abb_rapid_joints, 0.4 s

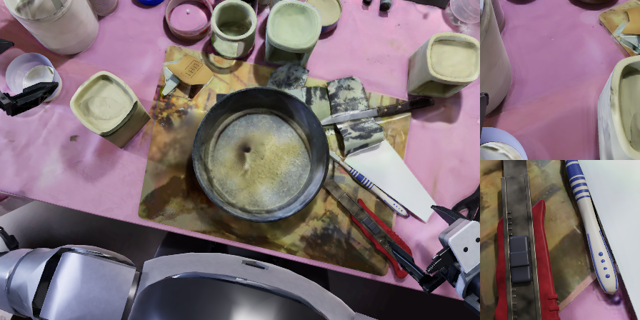R joints 27 -35 -32 -20 10 17 73, 151 -235 80, 48 57 -67, 76 -65 -2, 81. L joints 3 60 50 -1 -13 45 -82, 232 338 180, 68 -41 -61, -49 -87 4, 81. Camera 82 14 729, 16 4 -99, 23 -97 0
T_ROB_R: MoveAbsJ [27.1,-34.7,-32.1,-20.3,10.0,17.4,73.5], vmax, fine, tool0;
T_ROB_R: g_MoveTo 81.4;
T_ROB_L: MoveAbsJ [3.3,59.9,50.0,-0.6,-12.8,45.0,-82.4], vmax, fine, tool0;
T_ROB_L: g_MoveTo 81.4;

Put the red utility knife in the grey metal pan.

T_ROB_R: MoveAbsJ [29.6,-33.2,-25.0,-13.7,9.2,3.0,71.5], vmax, fine, tool0;
